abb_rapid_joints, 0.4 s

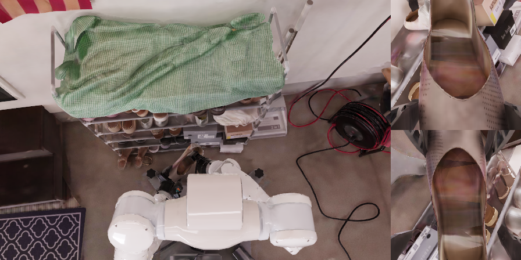R joints -98 -71 47 -97 -76 -5 42, 279 41 -35, 33 49 -81, 60 55 58, 86. L joints 130 -80 -81 -90 46 -7 -1, 236 134 -82, 75 -27 -60, -63 -55 -55, 70. Camera -39 48 1362, 32 0 -95, 0 -100 1
T_ROB_R: MoveAbsJ [-97.6,-70.8,46.9,-97.2,-76.5,-5.2,42.2], vmax, fine, tool0;
T_ROB_R: g_MoveTo 86.2;
T_ROB_L: MoveAbsJ [129.8,-80.0,-81.4,-90.3,46.2,-7.3,-0.7], vmax, fine, tool0;
T_ROB_L: g_MoveTo 69.9;

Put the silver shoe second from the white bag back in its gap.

T_ROB_R: MoveAbsJ [-100.0,-64.7,53.2,-98.5,-70.8,-7.9,37.3], vmax, fine, tool0;
T_ROB_R: g_MoveTo 87.2;
T_ROB_L: MoveAbsJ [127.6,-81.7,-84.9,-87.1,35.2,-11.3,-4.9], vmax, fine, tool0;
T_ROB_L: g_MoveTo 29.5;
